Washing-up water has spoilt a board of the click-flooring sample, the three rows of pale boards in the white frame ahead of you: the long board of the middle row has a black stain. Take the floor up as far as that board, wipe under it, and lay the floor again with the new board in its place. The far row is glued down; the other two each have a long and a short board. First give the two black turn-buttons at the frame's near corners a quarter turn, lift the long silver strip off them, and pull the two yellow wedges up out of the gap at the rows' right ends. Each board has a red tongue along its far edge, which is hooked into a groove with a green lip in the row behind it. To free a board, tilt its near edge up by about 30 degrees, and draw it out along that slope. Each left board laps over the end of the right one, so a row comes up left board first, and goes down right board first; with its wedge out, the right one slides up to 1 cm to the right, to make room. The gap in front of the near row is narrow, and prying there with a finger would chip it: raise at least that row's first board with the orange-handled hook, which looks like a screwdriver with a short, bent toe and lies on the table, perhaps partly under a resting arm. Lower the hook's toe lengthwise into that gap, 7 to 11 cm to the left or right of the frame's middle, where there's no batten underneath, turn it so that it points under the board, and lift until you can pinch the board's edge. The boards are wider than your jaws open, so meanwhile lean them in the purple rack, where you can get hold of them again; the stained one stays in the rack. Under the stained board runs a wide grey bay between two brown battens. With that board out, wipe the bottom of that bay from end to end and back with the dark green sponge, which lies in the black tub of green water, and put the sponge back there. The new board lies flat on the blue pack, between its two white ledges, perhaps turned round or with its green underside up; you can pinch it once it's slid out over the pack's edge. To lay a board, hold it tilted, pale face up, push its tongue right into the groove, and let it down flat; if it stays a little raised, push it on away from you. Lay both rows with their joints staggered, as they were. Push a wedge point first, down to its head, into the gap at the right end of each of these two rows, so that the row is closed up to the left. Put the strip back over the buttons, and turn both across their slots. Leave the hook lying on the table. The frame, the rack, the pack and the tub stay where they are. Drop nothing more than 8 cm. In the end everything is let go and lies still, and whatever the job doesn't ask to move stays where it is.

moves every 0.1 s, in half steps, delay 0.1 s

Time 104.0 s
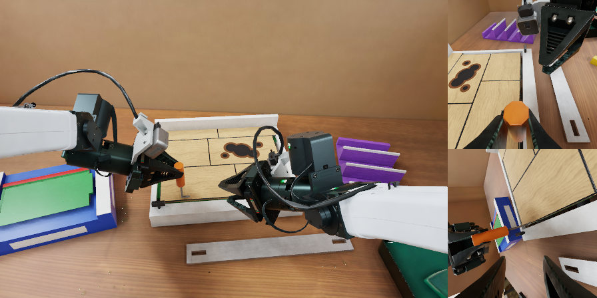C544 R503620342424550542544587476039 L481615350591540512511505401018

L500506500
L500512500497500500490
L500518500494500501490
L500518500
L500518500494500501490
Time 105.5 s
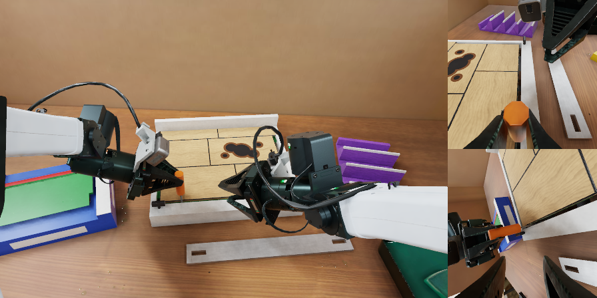C544 R503620342424550542544587476039 L481622350591541510511499401018

L503502500
hold
hold
hold
hold
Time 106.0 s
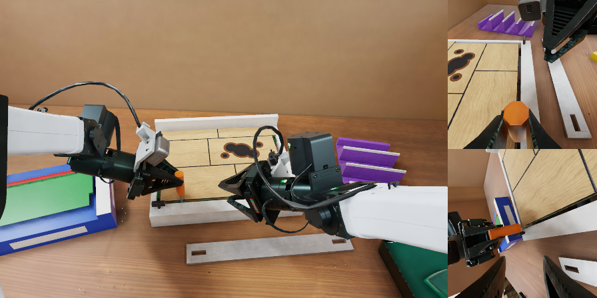C544 R503620342424550542544587476039 L481622350591541509511499401018

hold
L501508498497498500490
L501516498497496500490
L502516497497494500490
L502514494499492502490
L502508494502492501490
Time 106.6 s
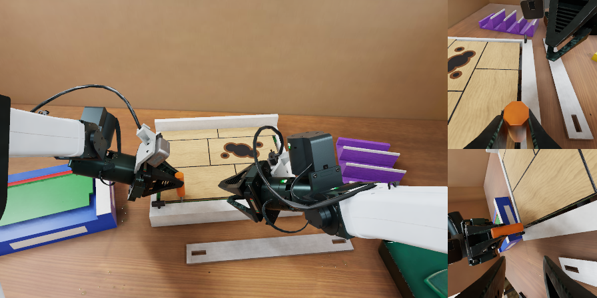C544 R503620342424550542544587476039 L481623351591541510512498401018

L502502494503492502490
L505494494505490504490
L505488494506490505490
L505484494506490505490
L505482494506490502490
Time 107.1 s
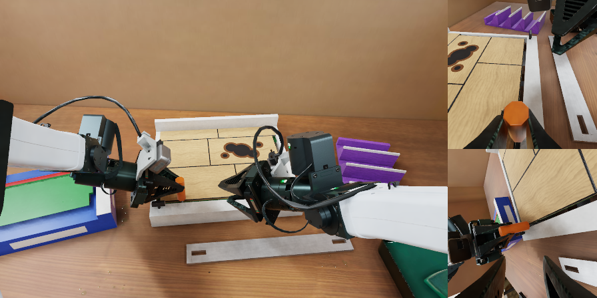C544 R503620342424550542544587476039 L481627350590541516518498402018

L504482495504488501490
L504482495503488502490
L504482495503488502490
L504482495503488502490
L504480495503486502490
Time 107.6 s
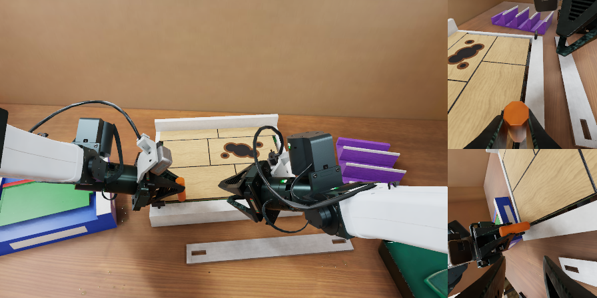C544 R503620342424550542544587476039 L481627350589541522525499403018

L504480495503484502490
L504480495503482502490
L502480497502482501490
L504480498502482501490
L502482497503482500490
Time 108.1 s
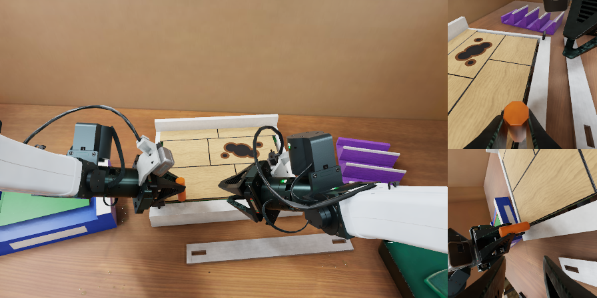C544 R503620342424550542544587476039 L481627350586542531534500406018

L502482497503482500490
L502482497503482500490
L501480498503478500490
L501480498503476500490
L500480500503472500490
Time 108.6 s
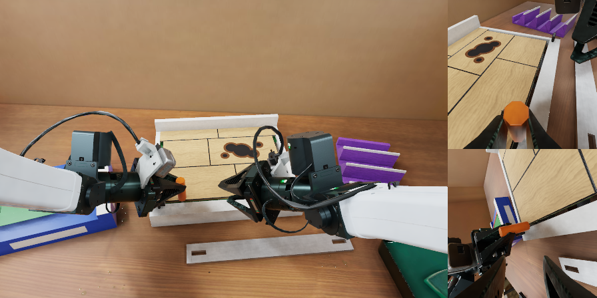C544 R503620342424550542544587476039 L481626351582541540544500410018

L500480500501472498490
L499480502502472497490
L497480500502472497490
L497480500502470497490
L496480502502470497490
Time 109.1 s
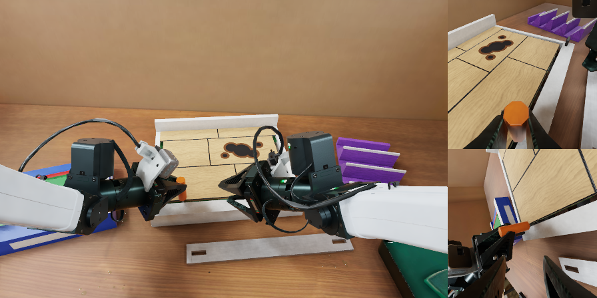C544 R503620342424550542544587476039 L481626351575541552557499418018

L496480502502468497490
L494480501504468495490
L493478503504466495490
L492480501504466495490
L492478501505466494490
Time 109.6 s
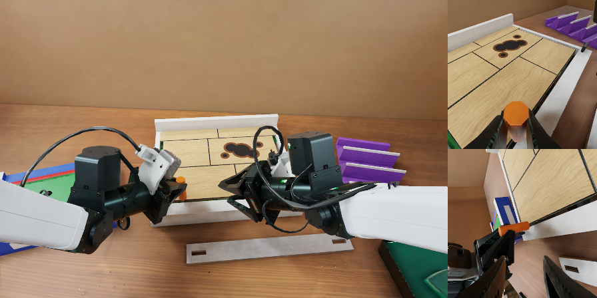C544 R503620342424550542544587476039 L481626351565541564571498429018

L490478503505466494490
L490478503505466494490
L490478503505468494490
R495502504496514505500 L486466502506476492490
R491504506496528509500 L480456503507484490490
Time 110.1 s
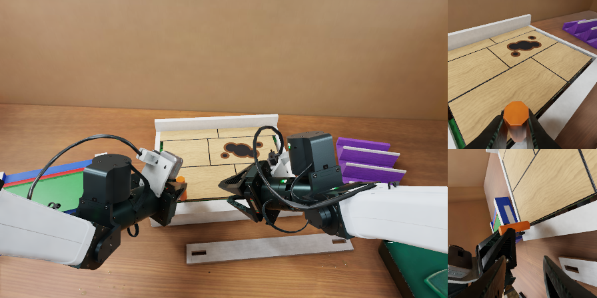C544 R503620343424549542543587477039 L481626352554541574582495442018

R492516501489540512500 L483446503510490490490
R501534496479548512500 L483444503510492490490
R504530501478554514500 L488442503510494493490
R508528506479558515500 L489436505510496493490
R509530509481558513500 L494430508512498494490
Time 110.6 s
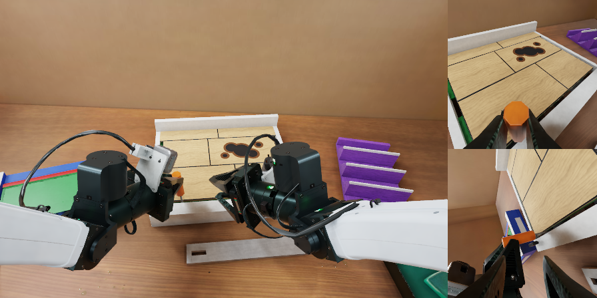C544 R498619344430543558529590468039 L479622352552539576584492447018

R511534513481560513500 L497426510512498494490
R509540519482554511500 L500424510514500495490
R512542521484546508500 L501422508515500493490
R511538523486538505500 L503424510517502493490
R510518520494528505500 L503430510517502493490
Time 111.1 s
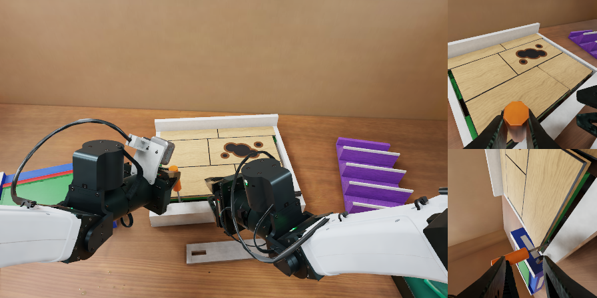C544 R496624346446544572511588454039 L478619352551542576585491448018

R505504521499518504500 L503436510517502493490
R502502521500512503500 L504438508517502493490
R498506520500506500500 L504438508517502493490
R494506518 L504438508517500493490
R495506516 L504438508517500493490
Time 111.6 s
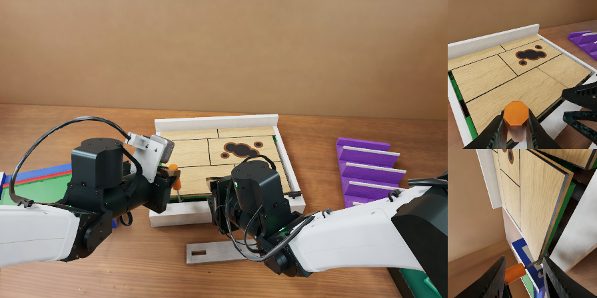C544 R495626349451545575506587452039 L478617352551541575585491448018

R498504513 L502448511515500496490
R501502508 L499466512511498498490
R503500507 L497480510507498500490
R504498505 L495490506504498501490
R504500505 L495494506
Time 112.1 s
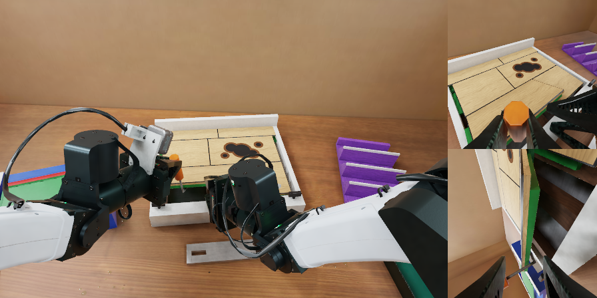C544 R494627351451545575506587452039 L479611353554535577584491446018

R504500505 L495496504
R504500505 L495498504
R503500502 L495500504
L495500504
L496502502
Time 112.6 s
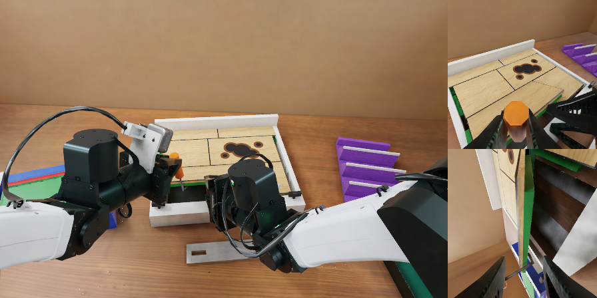C544 R495627351452544576506588452039 L479610353554535577584491446018

L496502502
L497502500
hold
R497502510497502500500
R492506521
R488508526494500501500
R490516525491500499500
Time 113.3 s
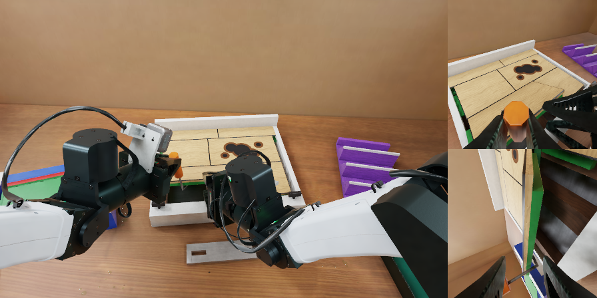C544 R493626353452544576505588452039 L479610353553534577584491446018

R489520522491500499500
R486520522
R487522518
R490524517
R493518510
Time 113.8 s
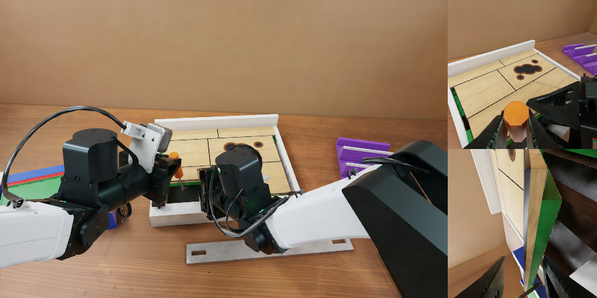C544 R490629358453546575505587450039 L479610353553534577584491446018

R496510505
R501504498
R502500497
R504500495497498500467
R504500495497498500467
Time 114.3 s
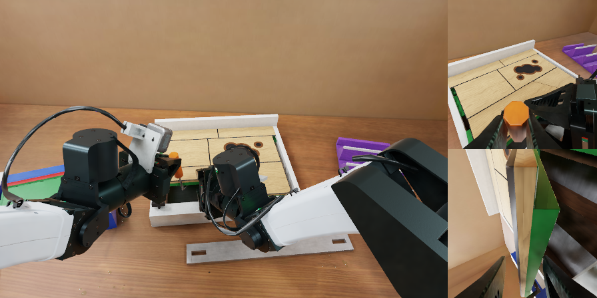C544 R489631359453547575505586450029 L479610353553534577584491446018

R504500495497498500487
R502500497499498502495
R502500497499498502495
R502500497499498502495
R502500497 L487496483
R502500497 L475492470
R503494485 L459484451
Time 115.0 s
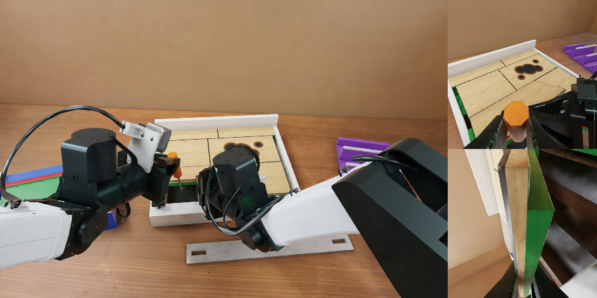C544 R489631359453547575505586449012 L477610353552535578584492447018

R503490472 L451482438
R503490472 L469488450
R506474472 L482506447496508502490
R506460472 L483524445489510502490
R503462475 L487526453492508501490
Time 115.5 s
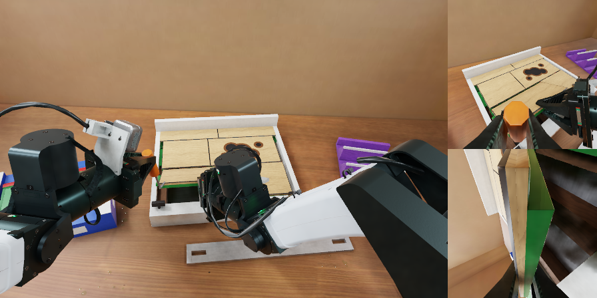C544 R490631358453547575505586449012 L468602346549531581586494450018

R499450477 L496518465496510499490
R500446480 L502528470491510499490
R499440482 L501532471488508499490
R496438485508498503490 L503532472488508499490
R495444486506498502490 L505532476488508499490
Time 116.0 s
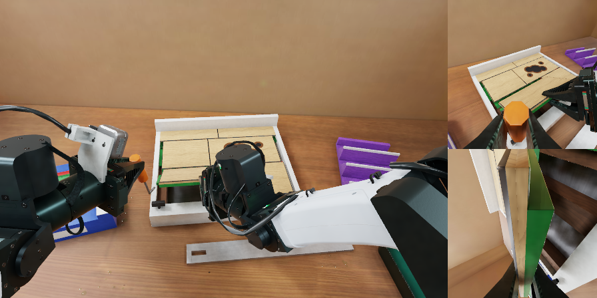C544 R491626355454550573506584446012 L464600341549531581586496449018

R494448488506498502490 L507534480490508497490
R493444493508498503490 L509534484490508497490
R491440496509498504490 L509536484490506497490
R489436495511498505490 L509534484490506497490
R488434496511500505490 L508534486490506497490
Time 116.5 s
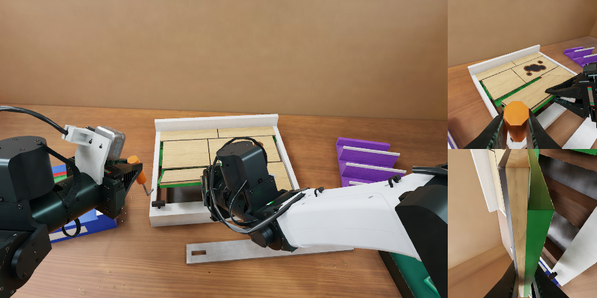C544 R492624353455552572507583445012 L464600340550532581586495449018

R487438498511498505490 L508524489491506499490
R490442500510500507490 L505516494496504499490
R490448500510500507490 L502512497
R490450500510500507490 L501510498
R490450500510498507490 L500504500
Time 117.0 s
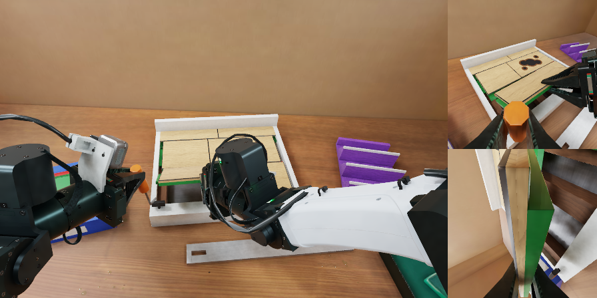C544 R492622353455552573507583445012 L465603338552534578584493447018

R490450500510498507490
R492458501508498506490
R493474500505498504490
R498494499
R500504497
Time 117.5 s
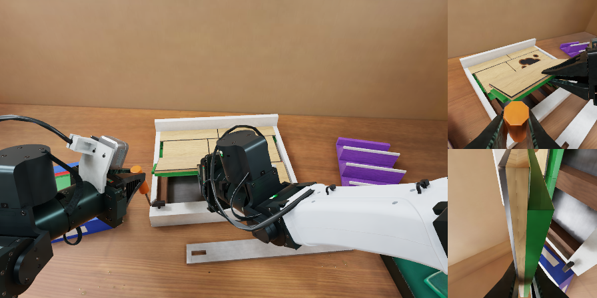C544 R491616353453547575505586449012 L465604338553534578584493447018

R501504498
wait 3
R525492503498502499490
R552482506496504499490
R573472508497504500490
R588470515499506502490
R589486507496504499490
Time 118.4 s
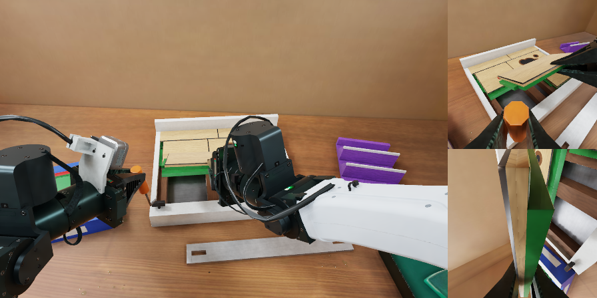C544 R498611354455548575503585448012 L465604338553534578584493447018

R587506499491502496490
R587512499491500496490
R587510499491500496490
R558512495494496498490
R555514496494496498490
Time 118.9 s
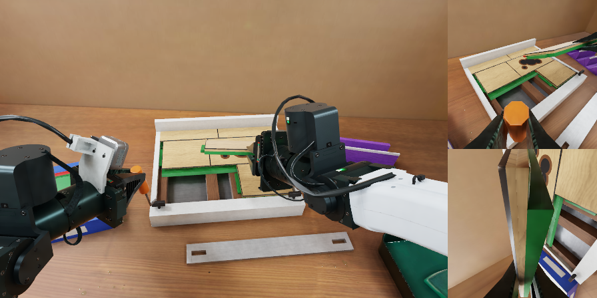C544 R517606357460550577499584445012 L465604338553534578584493447018

R564518494491496499490
R584518497490500497490
R560514496494498498490
R554512497496496499490
R563514499493496500490
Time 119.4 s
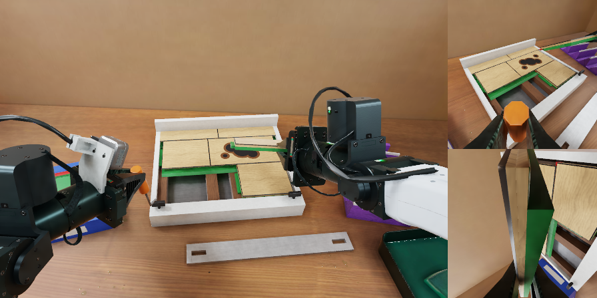C544 R531606358463553577497582443012 L465604338553534578584493447018

R580514502491498499490
R558506502
R550496506500496500490
R557492510
R578496512499498502490
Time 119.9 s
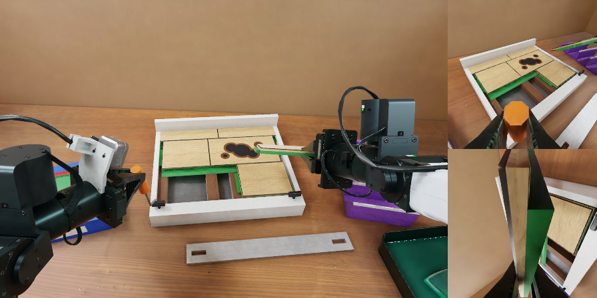C544 R544608358466557575496578438012 L465604338553534578584493447018

R556498511
R552506510497496500490
R559518511494496501490
R577526514493498500490
R556524511494496501490
